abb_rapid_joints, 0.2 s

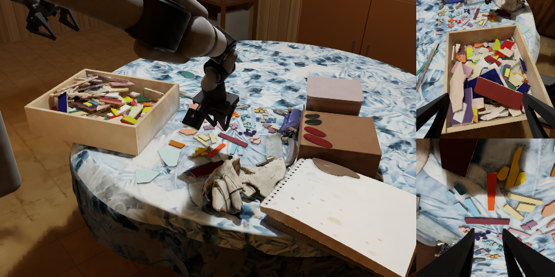R joints -59 34 -68 -74 -78 -47 -31, 508 -160 83, 26 3 -96, -16 99 -1, 33. L joints -47 101 -64 -104 52 -22 -60, 354 324 251, 26 -75 -61, -95 -32 -1, 90. Camera -146 -783 605, 59 61 -53, 72 -70 1
T_ROB_R: MoveAbsJ [-58.7,34.4,-67.9,-73.7,-77.6,-47.0,-30.6], vmax, fine, tool0;
T_ROB_R: g_MoveTo 32.9;
T_ROB_L: MoveAbsJ [-46.8,100.7,-64.1,-103.8,52.0,-21.8,-59.9], vmax, fine, tool0;
T_ROB_L: g_MoveTo 89.5;

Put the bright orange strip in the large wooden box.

T_ROB_R: MoveAbsJ [-56.8,32.7,-67.8,-71.6,-81.1,-46.4,-28.1], vmax, fine, tool0;
T_ROB_R: g_MoveTo 34.4;
T_ROB_L: g_MoveTo 89.2;
